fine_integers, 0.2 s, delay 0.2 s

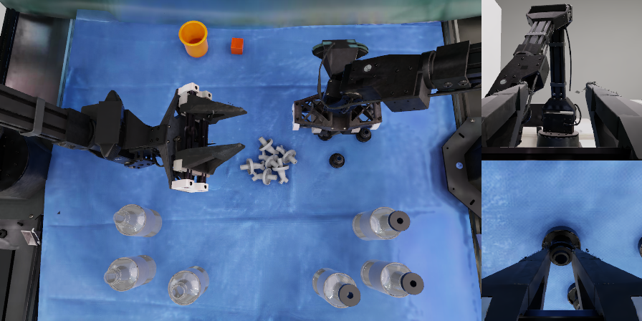R 82 -144 24, 0 -1 -100, 0 -100 1, 13. L 6 28 252, 0 -85 53, -100 1 1, 42. Camera -142 5 680, 24 4 -97, 1 -100 -4
8220,-14405,2356,31267,-73,-70,1325,561,2781,25244,7899,-7858,14115,4242

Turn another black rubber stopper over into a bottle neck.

7710,-13074,8333,32957,13,786,0,560,2780,25246,7896,-7846,14125,4346
